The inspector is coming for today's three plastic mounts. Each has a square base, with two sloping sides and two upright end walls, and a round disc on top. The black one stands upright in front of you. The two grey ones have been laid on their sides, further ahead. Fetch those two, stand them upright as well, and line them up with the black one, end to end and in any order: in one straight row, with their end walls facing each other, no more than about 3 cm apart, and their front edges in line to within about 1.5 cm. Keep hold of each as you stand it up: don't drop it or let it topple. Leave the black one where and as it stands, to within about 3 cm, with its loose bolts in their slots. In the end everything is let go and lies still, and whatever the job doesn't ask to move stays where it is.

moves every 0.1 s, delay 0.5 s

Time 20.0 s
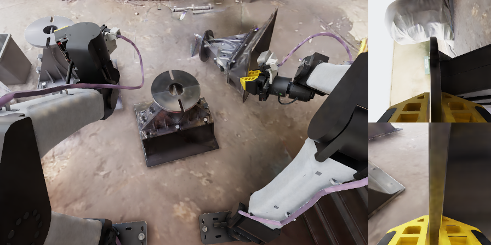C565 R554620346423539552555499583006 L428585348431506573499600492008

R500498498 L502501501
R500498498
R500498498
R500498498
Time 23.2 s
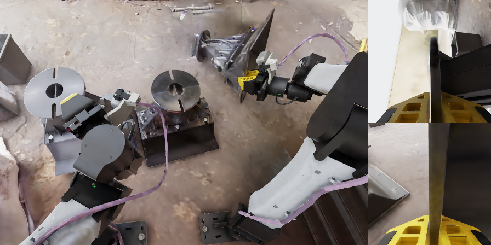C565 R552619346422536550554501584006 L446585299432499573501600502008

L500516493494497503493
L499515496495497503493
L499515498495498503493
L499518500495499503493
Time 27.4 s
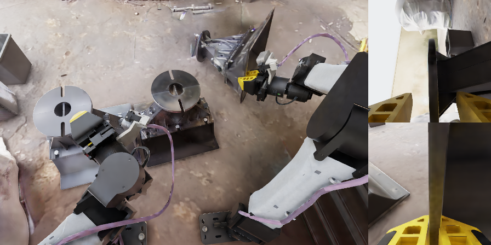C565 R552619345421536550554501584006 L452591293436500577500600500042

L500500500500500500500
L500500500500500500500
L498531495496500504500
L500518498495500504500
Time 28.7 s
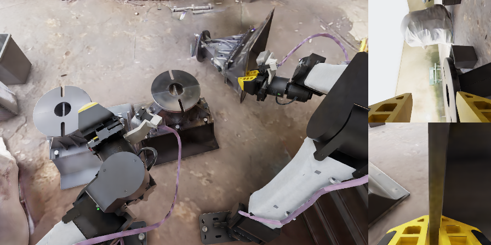C565 R552619345421536550554501584006 L456584296443501582497600497042

L481472520497495502500
L493488511497499501500
L501502505496502502500
L502504503497502501500
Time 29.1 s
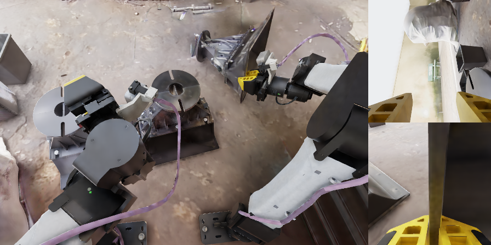C565 R552619345421536550554501584006 L453570303437500578500600500042

L502501503
L502500502
L501500502
L501499501
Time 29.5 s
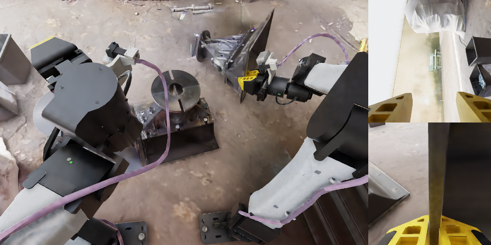C565 R552619345421536550554501584006 L447563308432500573499600499042

L500498501
L500498501
L500498500
hold
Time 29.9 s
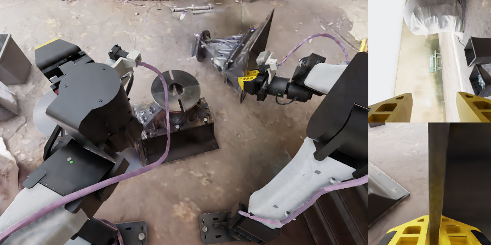C565 R552619345421536550554501584006 L448564308433501574498600497042

hold
hold
R500500500500500500540
R500500500500500500540
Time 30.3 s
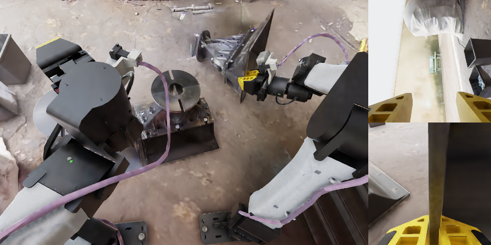C565 R552619345421536550554501584006 L448564309434501575499600497042

R502502501501500497527
R505505503503500493500
R505506504504500493500
R505505504504500493500
R505506504503500493500
R504505503502500494500
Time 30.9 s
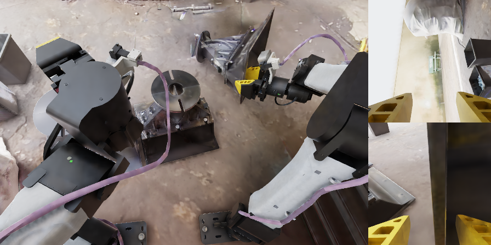C565 R551618344419532549554507584044 L448564309434501575499600497042

R504504502501500496500
R502502501
R501502501
R512496493499501500500
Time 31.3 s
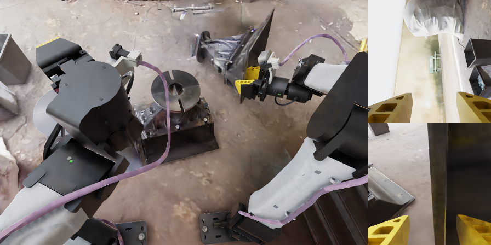C565 R551618345420533550554505584044 L448564309434501575499600497042

R524489486
R528486482
R530476479496507501500
R525469477493511501500
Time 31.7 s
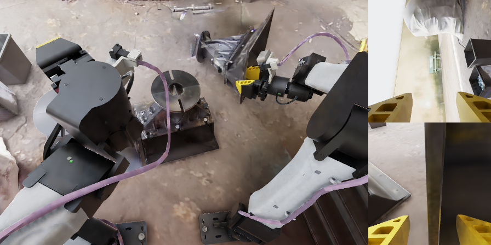C565 R552619345421536550554501584044 L448564309434501575499600497042

R521457480491517501500
R520446484492521500500
R518447489491523500500
R519454494490525501500
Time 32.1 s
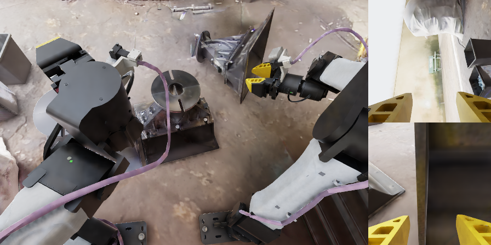C565 R563612343425537555558496581044 L448564309434501575499600497042

R515463501489526502500
R511468507489527502500
R501472515490528501500
R492474523491528500500
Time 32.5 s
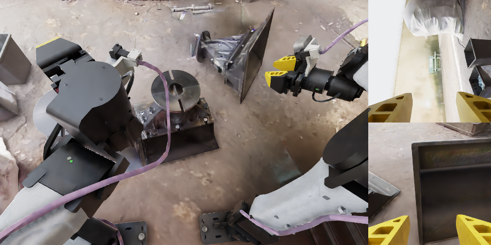C565 R568594338437541566570492571044 L448564309434501575499600497042

R483481530492526500500
R481487533494526500500
R487490532495525499500
R486490532498524498500
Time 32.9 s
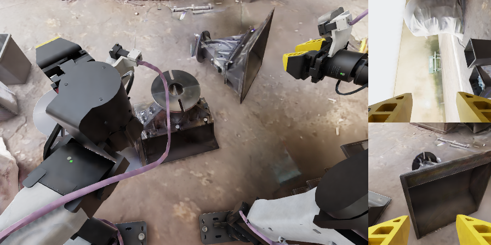C565 R572581338456548576585495553044 L448564309434501575499600497042

R485488533500523497500
R482489535501521497500
R480493536501521497500
R481501537500522498500
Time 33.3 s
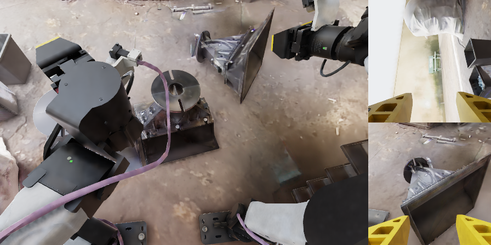C565 R560577347473557578594497535044 L448564309434501575499600497042

R481509536499523498500
R480514534499523498500
R480515532500524497500
R480515531501523497500
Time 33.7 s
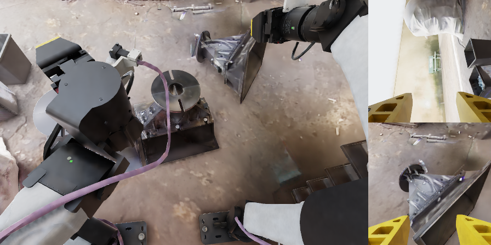C565 R550574356487559580597492521044 L448564309434501575499600497042

R480519528501524497500
R481522525502524497500
R481525522501523497500
R482529519501523496500
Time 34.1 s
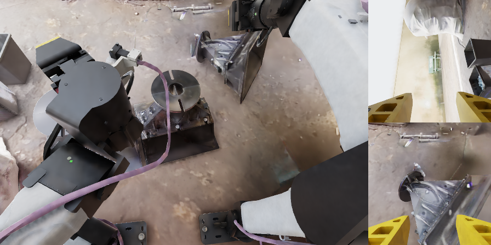C565 R541578363500563578599490509044 L448564309434501575499600497042

R483532517501523496500
R484536512501522496500
R484538510500522496500
R484539508500522496500
